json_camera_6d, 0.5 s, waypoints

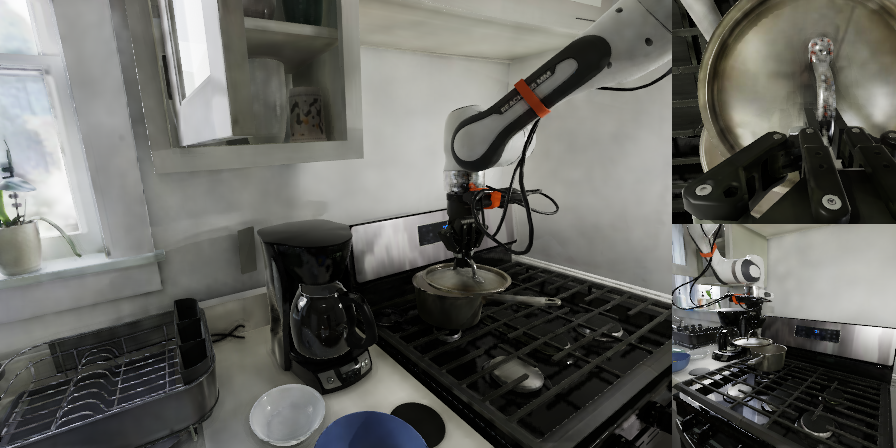R 302 90 775, 7 98 20, -92 14 -38, 13. Camera 494, -5 -97 -22
{"arm": {"position": [0.302, 0.090, 0.775], "rotation": [0.396, 0.153, -0.905, -0.916, 0.140, -0.377], "gripper": 0.013}}

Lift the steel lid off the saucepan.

{"arm": {"position": [0.321, 0.123, 0.653], "rotation": [0.388, 0.183, -0.903, -0.920, 0.133, -0.368], "gripper": 0.000}}
